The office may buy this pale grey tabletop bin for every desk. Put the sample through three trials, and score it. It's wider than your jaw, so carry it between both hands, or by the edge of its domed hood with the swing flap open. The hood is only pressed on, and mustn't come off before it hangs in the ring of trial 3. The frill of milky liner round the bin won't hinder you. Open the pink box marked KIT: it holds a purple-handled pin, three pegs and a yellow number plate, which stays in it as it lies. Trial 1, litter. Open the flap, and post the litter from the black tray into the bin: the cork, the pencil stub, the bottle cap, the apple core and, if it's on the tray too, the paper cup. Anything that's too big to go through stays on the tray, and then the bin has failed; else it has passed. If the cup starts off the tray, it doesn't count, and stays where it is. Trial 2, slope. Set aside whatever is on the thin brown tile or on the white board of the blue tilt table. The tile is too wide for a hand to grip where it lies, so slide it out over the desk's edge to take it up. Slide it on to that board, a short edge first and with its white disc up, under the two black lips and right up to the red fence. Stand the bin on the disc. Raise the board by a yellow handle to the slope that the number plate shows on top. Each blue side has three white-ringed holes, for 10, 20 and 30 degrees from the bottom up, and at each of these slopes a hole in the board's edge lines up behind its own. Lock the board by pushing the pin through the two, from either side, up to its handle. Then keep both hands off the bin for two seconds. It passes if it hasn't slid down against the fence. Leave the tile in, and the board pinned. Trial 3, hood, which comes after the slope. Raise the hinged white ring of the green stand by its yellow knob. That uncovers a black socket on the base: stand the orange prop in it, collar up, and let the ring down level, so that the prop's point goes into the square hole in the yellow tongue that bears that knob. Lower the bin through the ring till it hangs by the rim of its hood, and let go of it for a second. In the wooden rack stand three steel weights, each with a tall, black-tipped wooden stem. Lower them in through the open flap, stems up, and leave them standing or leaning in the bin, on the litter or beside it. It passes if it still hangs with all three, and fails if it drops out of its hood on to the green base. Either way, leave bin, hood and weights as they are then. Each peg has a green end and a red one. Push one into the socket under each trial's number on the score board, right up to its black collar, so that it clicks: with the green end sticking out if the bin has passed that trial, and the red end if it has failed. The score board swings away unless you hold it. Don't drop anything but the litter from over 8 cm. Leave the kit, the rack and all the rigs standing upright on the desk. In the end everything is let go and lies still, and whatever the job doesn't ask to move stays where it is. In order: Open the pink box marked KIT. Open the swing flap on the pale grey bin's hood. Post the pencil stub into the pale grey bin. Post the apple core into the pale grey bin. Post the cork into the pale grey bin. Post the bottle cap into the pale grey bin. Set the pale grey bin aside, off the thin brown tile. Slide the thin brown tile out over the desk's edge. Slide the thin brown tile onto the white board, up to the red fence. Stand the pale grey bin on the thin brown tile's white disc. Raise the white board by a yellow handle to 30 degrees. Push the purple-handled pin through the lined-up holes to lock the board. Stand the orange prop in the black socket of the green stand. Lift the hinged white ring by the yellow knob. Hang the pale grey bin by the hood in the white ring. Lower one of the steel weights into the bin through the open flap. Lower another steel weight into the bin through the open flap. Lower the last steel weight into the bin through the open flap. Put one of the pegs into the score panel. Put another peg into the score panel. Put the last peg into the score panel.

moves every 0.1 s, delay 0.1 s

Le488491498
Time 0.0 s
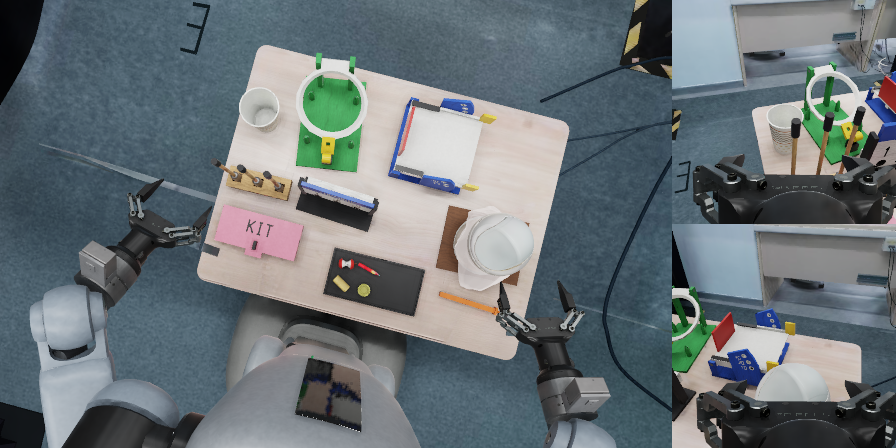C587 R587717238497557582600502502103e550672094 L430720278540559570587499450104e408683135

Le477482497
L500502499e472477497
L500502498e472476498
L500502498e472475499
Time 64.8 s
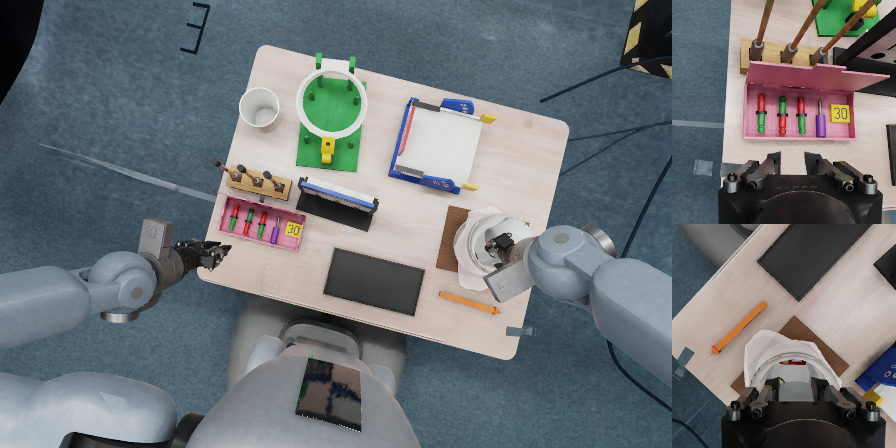C587 R576734245499600501456499590027e611587202 L439755251531593519593474475026e357618220

R498486502501519501500
R498486503502519501500e510504481
R497486502501518501500e510505481
R495487501501518501500
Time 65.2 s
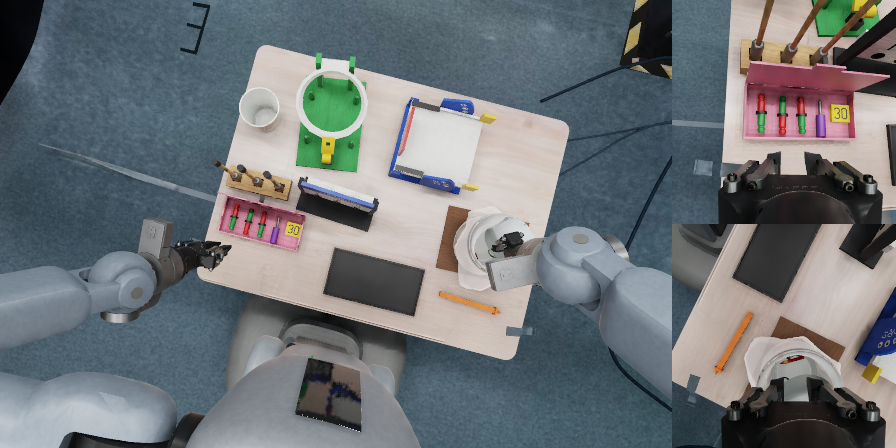C587 R576729246499600502480498598024e613587195 L439755251531593519593474475026e357618220

R494486501501519501500
R492489497501519501500
R491492496501518500500
R489498492500518501500e500499498
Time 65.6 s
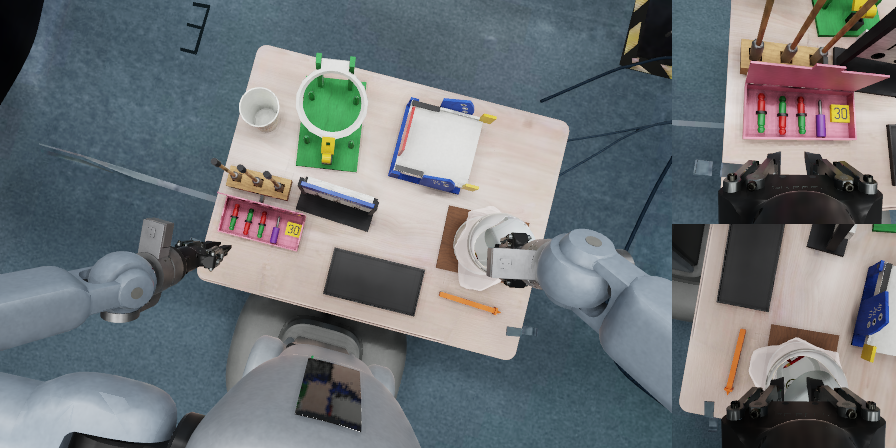C587 R573724245499600503511497599024e616589190 L439755251531593519593474475026e357618220

R489502491500518501500e499498501
R495507491499518500500
R496511492499519500500
R500513495499519500500e496498512
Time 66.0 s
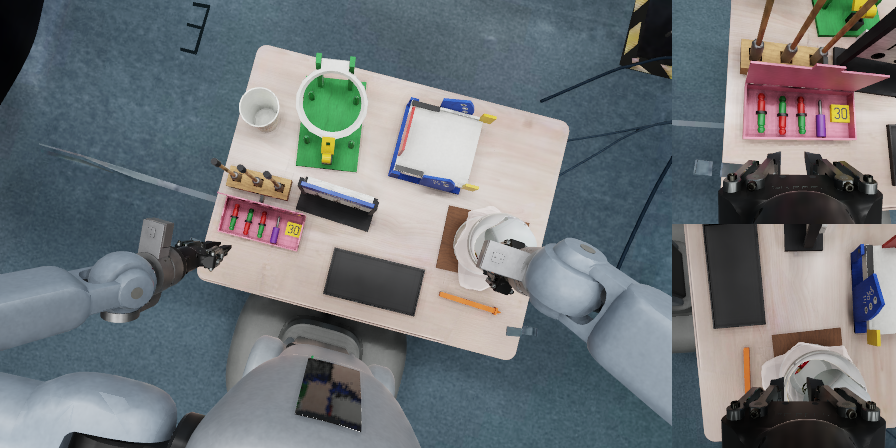C587 R570727243498600503539498592024e616590191 L439755251531593519593474475026e357618220

R503513497499518500500
R507513500499518499500
R508513500498519499500e494498515
R506508500499511499500e490492515
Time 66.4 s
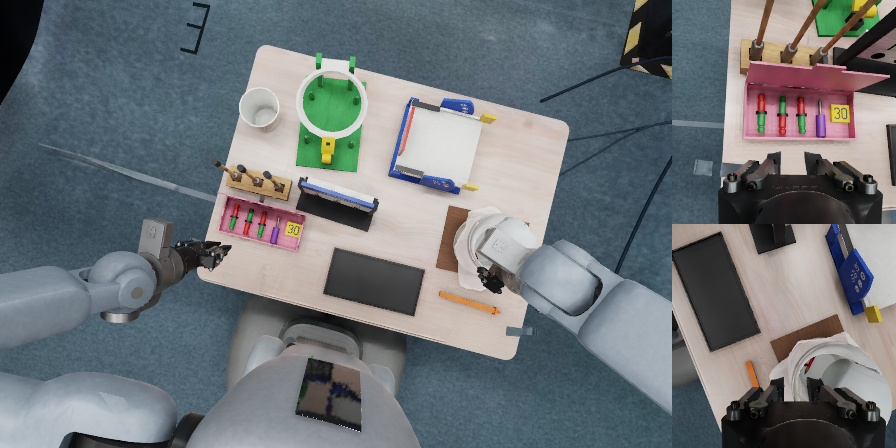C587 R571732242498600502563500578024e615591195 L439755251531593519593474475026e357618220

R506507501500509499500
R506507501499511499500
R505508501499511500500e492496514
R503505501500507500500e486487517
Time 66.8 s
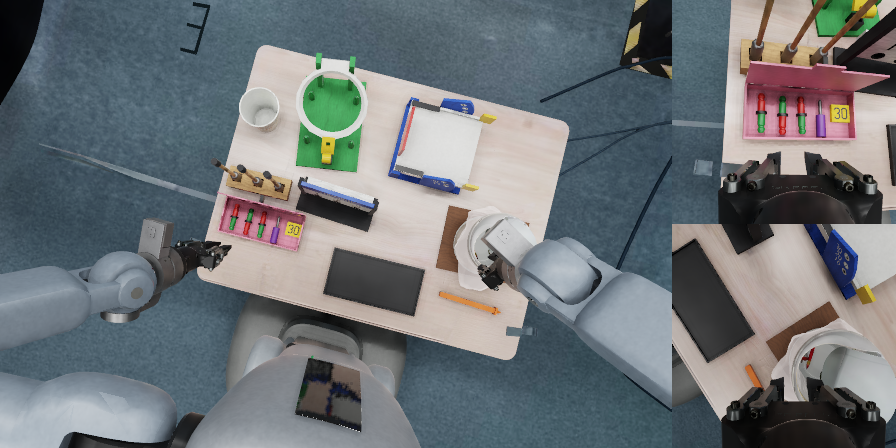C587 R572735243498600501573501568024e613590199 L439755251531593519593474475026e357618220

R506504500499506498500
R505506500499508499500
R504507501500509499500e489495515
R503506501500508499500e484489518
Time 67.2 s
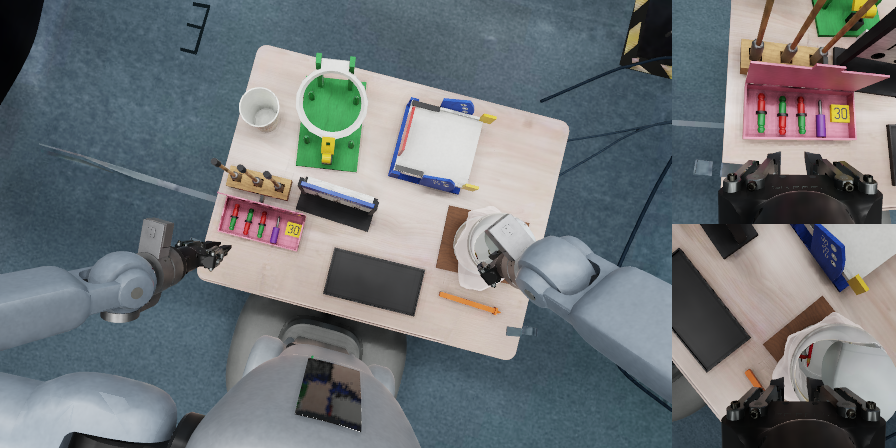C587 R572737243498600501581501559024e609587204 L439755251531593519593474475026e357618220

R505502500499503498500
R504501500
R502500499
R501500498
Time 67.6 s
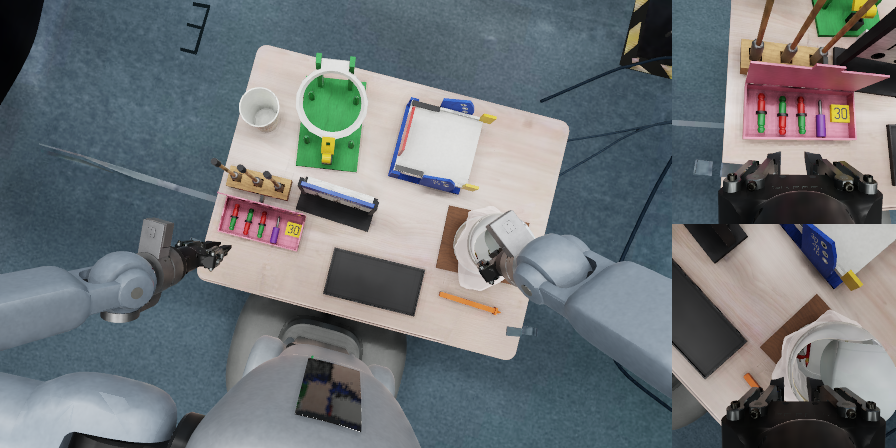C587 R573737244500600500582500557024e606586208 L439755251531593519593474475026e357618220

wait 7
R499509500500501500500
R497517500500502500500
R496521501500502501500e488507526
R497519503e484504527
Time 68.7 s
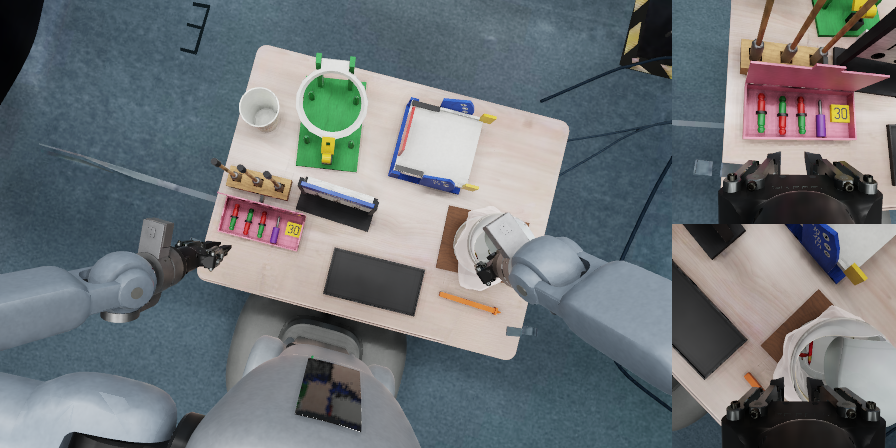C587 R573742243500600500583500555024e606588211 L439755251531593519593474475026e357618220

R502513501
R501511500
R501511502
R500511501e491504514
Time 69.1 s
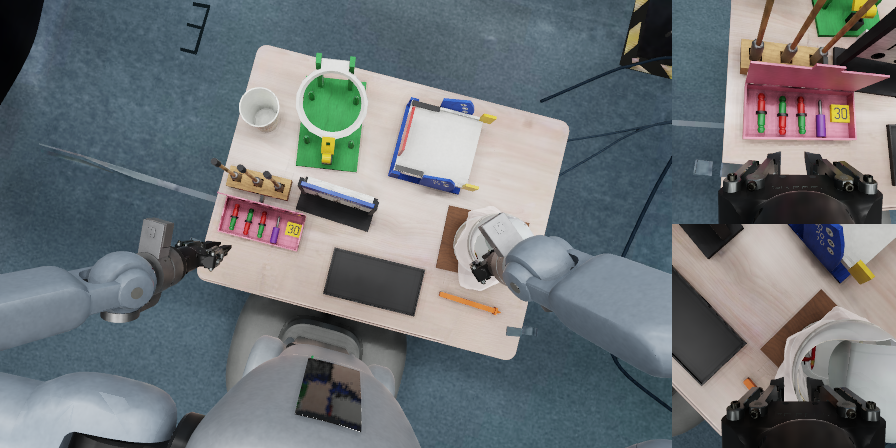C587 R573747243500600499584501555024e602589218 L439755251531593519593474475026e357618220

R499506503e490500512
R501505501
R501507501
R500508501
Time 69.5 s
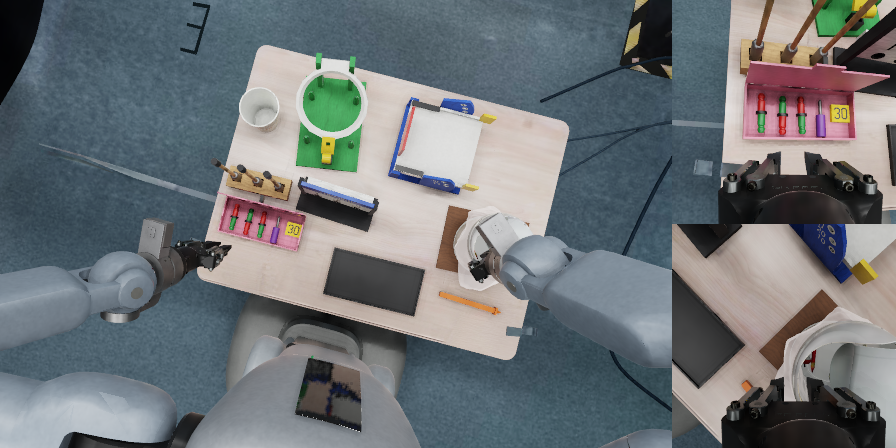C587 R573750243499600500584501555024e600591221 L439755251531593519593474475026e357618220

R500508501
R500506502
R499503503501501500476
R499501504501500500476e496499504
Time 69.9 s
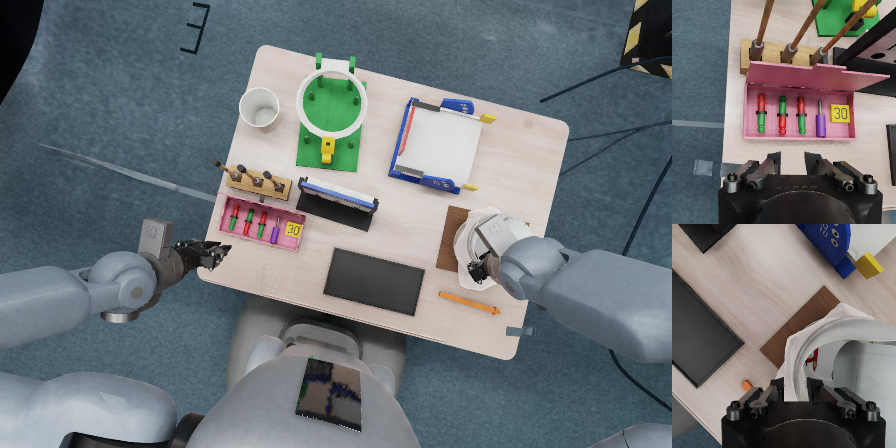C587 R573752243500600500584500554014e600593223 L439755251531593519593474475026e357618220

R499501503501500500486e496499504
R500501501500500500493
R500500501500500500493
R500500501500500500493
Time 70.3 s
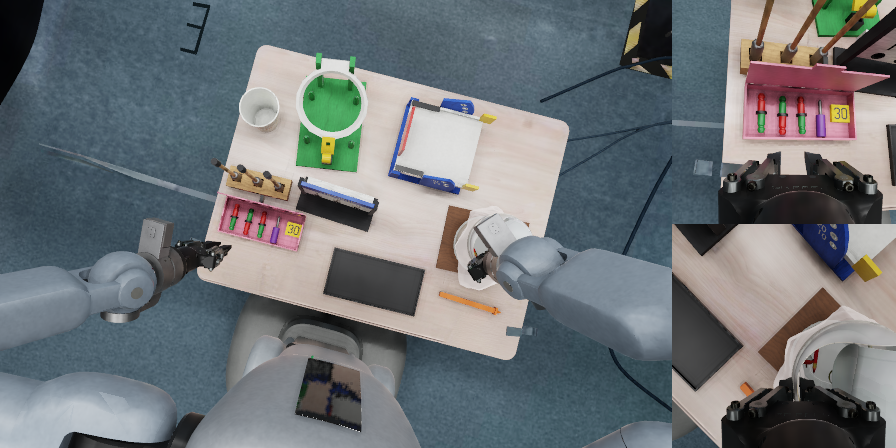C587 R573752243500600500584500554008e599592223 L439755251531593519593474475026e357618220

hold
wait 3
R500491501
R500482501
R490473505
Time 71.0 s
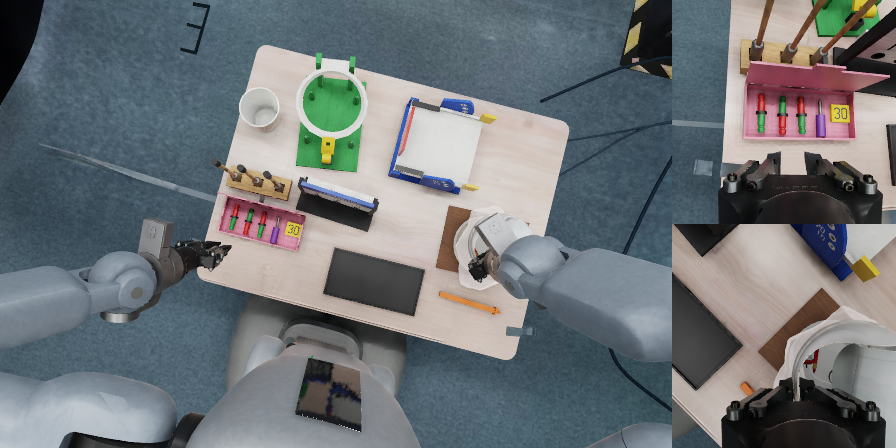C587 R573749244500600500584500554008e598590223 L439755251531593519593474475026e357618220

R479470506
R469476510500499502493
R466484511
R470490509e477490514
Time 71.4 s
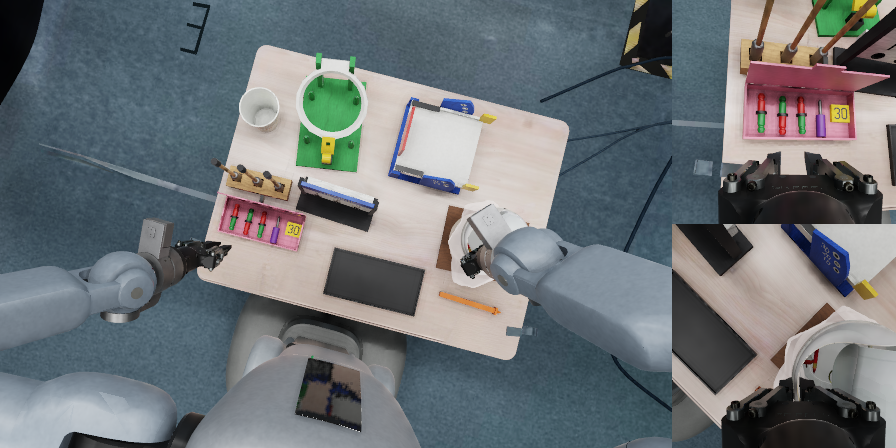C587 R565740246499600499584501554008e595584221 L439755251531593519593474475026e357618220

R469495510e474494519
R467500512
R469502511
R470505512500499501493
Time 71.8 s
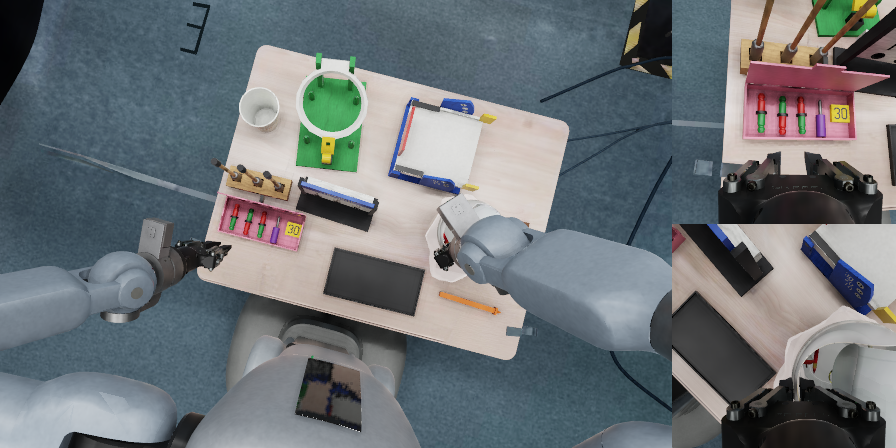C587 R550739250499600499584502554008e585583229 L439755251531593519593474475026e357618220

R468507514
R470507513
R475507511500499501493
R479507509e500516510
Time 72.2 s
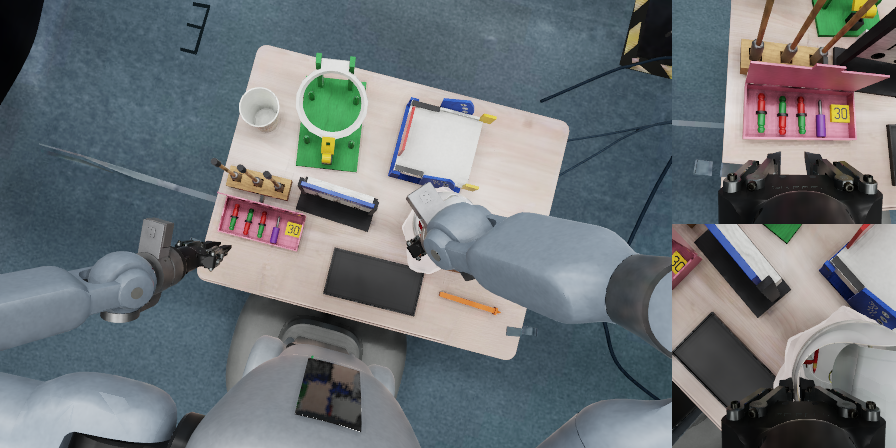C587 R539742254497600498584503554008e580587236 L439755251531593519593474475026e357618220

R482506508e503517508
R484505506
R488504506
R490504505
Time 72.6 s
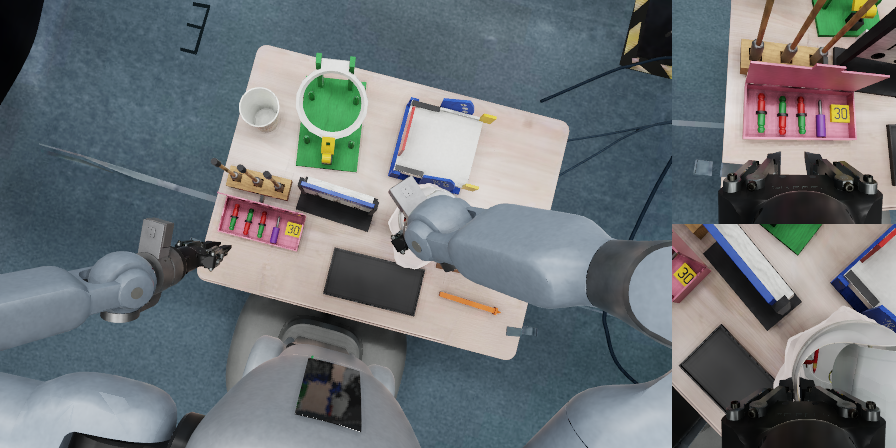C587 R534744256497600498584503555008e579591239 L439755251531593519593474475026e357618220

R492504504500500501493e504510503
R494504503e507511502
R495504504
R494503504
